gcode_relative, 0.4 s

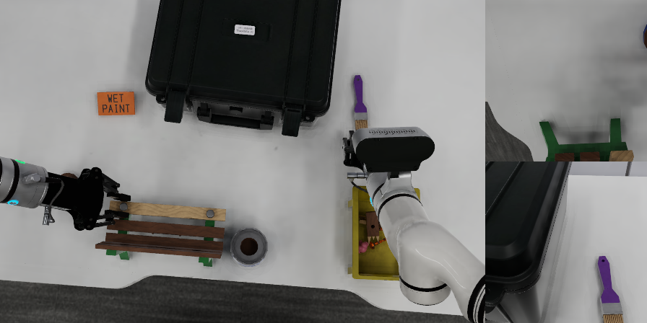R 436 -165 37, 66 9 -75, 14 -99 1, 39. L 287 202 66, 1 -66 -75, 100 2 0, 21. Camera 156 3 975, 23 2 -97, 10 -99 0

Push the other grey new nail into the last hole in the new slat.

T2 G91 G1 X2.3 Y-3.6 Z14.6 A4.6 B0.0 C0.0 S21.4
